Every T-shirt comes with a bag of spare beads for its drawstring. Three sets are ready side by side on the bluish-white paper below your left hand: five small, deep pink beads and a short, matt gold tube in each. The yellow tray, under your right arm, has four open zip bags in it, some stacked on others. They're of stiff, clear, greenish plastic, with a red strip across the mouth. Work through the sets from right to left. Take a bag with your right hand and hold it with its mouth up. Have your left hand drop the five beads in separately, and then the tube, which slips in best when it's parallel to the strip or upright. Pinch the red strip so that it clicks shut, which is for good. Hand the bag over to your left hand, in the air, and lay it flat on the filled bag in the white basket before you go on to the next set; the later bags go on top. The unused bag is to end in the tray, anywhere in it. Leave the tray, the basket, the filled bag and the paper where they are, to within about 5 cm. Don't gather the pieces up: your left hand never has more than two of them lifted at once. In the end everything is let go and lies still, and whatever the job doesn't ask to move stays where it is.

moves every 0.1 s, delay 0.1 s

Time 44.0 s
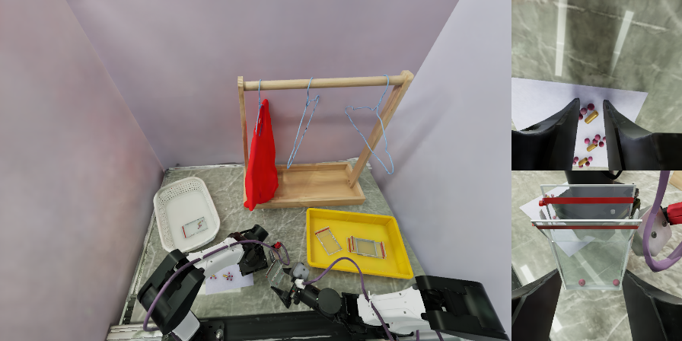C549 R512695300419519556557499582066 L488720314520598505525499403025

hold
hold
L500500500499499500475
L500500500499499500475
L500500500499499500485
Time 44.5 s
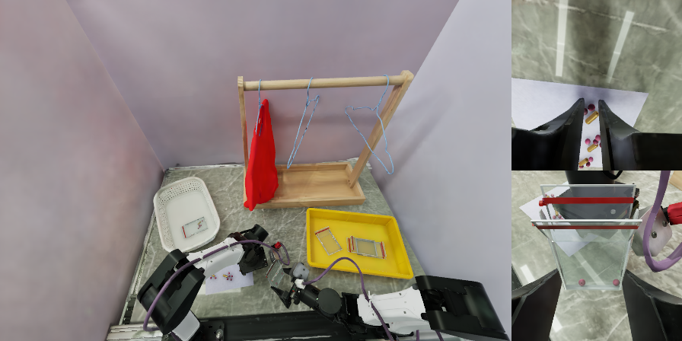C549 R512695300419519556557499582066 L488720314520598505525499403010

L500500500500499500495
L500499500500500500495
L500499500500499500495
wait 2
L501475500500495497495
L503452499501490495495
L506429498502484491495
L510413499505479487495
L509412495504476486495
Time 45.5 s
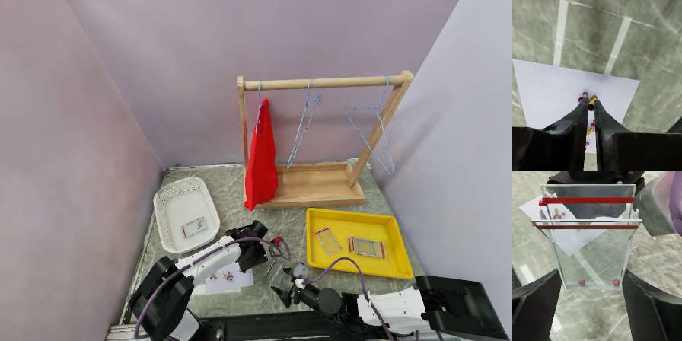C549 R512695300420519556557499582066 L489709315524597509533501405006

L506418489501475488495
L508424485500474489495
L511427483501474489495
L520439478504473489495
L528449475506472489495
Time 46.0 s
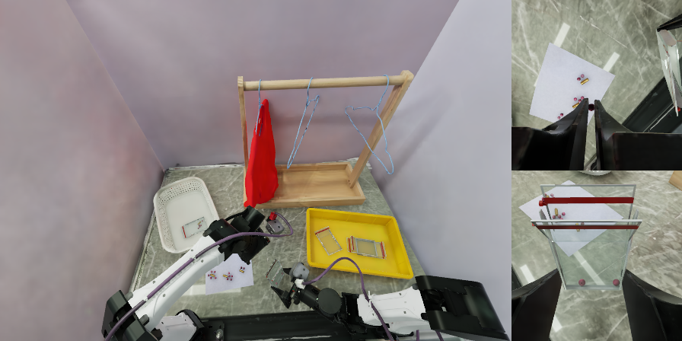C549 R512695300420519556557499582066 L495678314535590525558500418006

L529470477505475491495
L526484484505478493495
L520492493505480494495
L517494499506483494495
L517495501506486494495
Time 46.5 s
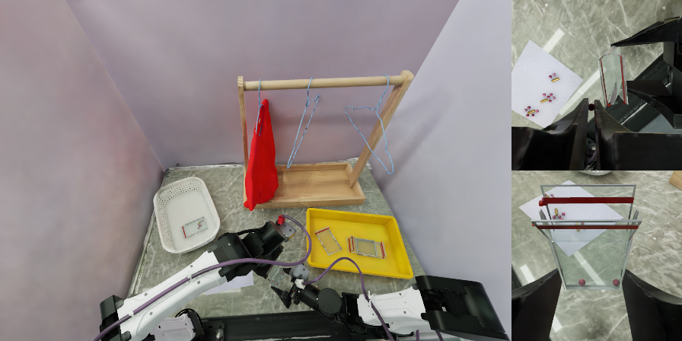C549 R512695300420519556557499582066 L505671304535587534572498431006

L514495504505490495495
L513497504505492495495
L512497504505493496495
L513497502505494495495
L513499501505494496495
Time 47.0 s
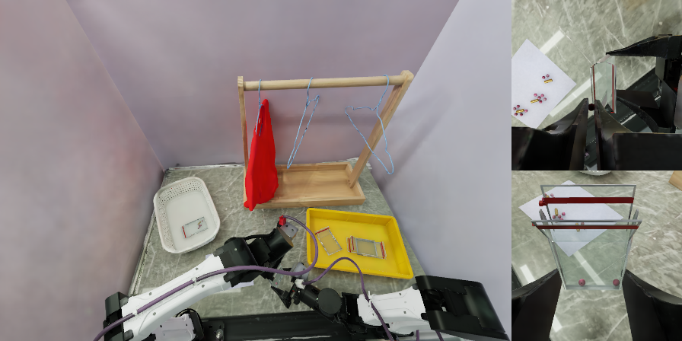C549 R512695300420519556557499582066 L508671303533585540579498438006

L513500502505494496495
L511501502505495496495
L508500504504496497495
L506499505504496497495
L505497505504497497495
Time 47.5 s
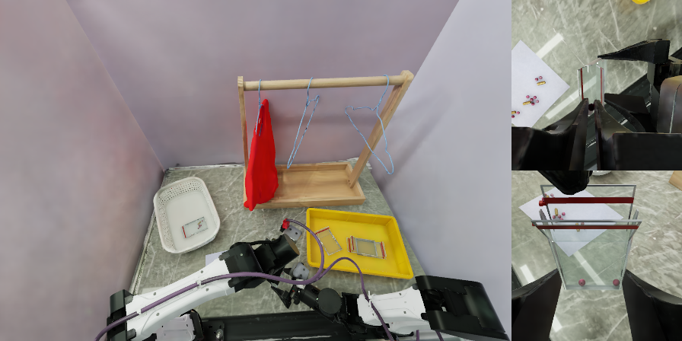C549 R512695300420519556557499582066 L511672302534584542580498440006

L505497505504497497495
L505497504503498498495
L504497503503498498495
L503498502
L502498501
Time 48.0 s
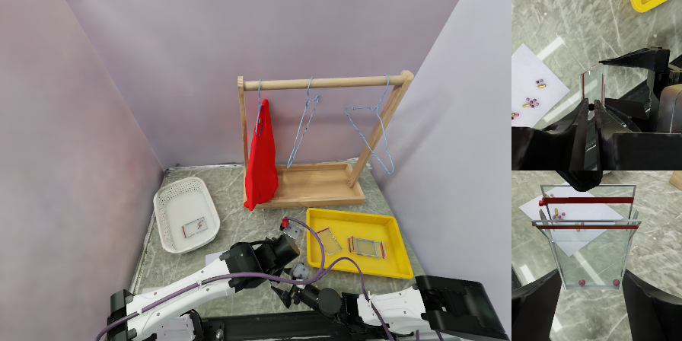C549 R512695300420519556557499582066 L512672303534583545582498443006

hold
hold
hold
hold
L499495499499501500520
L499490499499501500520
